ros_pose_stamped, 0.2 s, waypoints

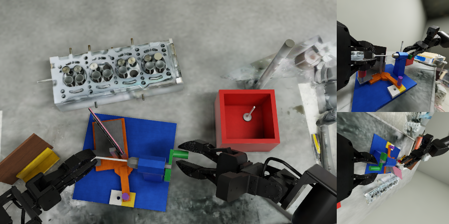R 329 -37 133, 43 76 -49, 86 -19 47, 34. L 343 194 129, 58 -79 -20, -26 6 -96, 22. Camera 156 16 993, 32 -3 -95, -9 -100 0
right_pose: {position: {x: 0.3289, y: -0.0374, z: 0.1329}, orientation: {x: -0.597, y: -0.624, z: -0.490, w: 0.121}}
right_gripper: {position: 0.0336}
left_pose: {position: {x: 0.3434, y: 0.1936, z: 0.1289}, orientation: {x: -0.307, y: 0.712, z: -0.615, w: 0.143}}
left_gripper: {position: 0.0221}

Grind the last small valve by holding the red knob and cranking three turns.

right_pose: {position: {x: 0.3289, y: -0.0374, z: 0.1329}, orientation: {x: -0.596, y: -0.624, z: -0.490, w: 0.121}}
right_gripper: {position: 0.0339}
left_pose: {position: {x: 0.3401, y: 0.1923, z: 0.1290}, orientation: {x: -0.306, y: 0.714, z: -0.615, w: 0.140}}
left_gripper: {position: 0.0000}
